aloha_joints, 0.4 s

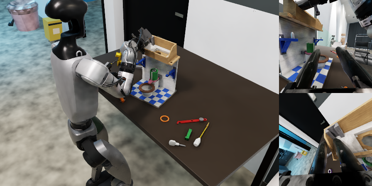R joints -46 8 11 -13 60 47 -48, 379 62 259, 87 45 -21, 31 -82 -49, 16. L joints -6 35 -45 18 -43 -51 -28, 253 30 116, 58 -75 32, -81 -58 9, 40. Camera -293 -829 783, 47 65 -60, 81 -58 0
[-0.107, 0.616, -0.783, 0.323, -0.747, -0.898, -0.492, 0.56, -0.801, 0.148, 0.199, -0.228, 1.051, 0.814, -0.834, 0.22]

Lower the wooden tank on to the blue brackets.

[-0.107, 0.616, -0.783, 0.323, -0.748, -0.898, -0.492, 0.56, -0.738, 0.139, 0.243, -0.211, 1.012, 0.780, -0.782, 0.00]
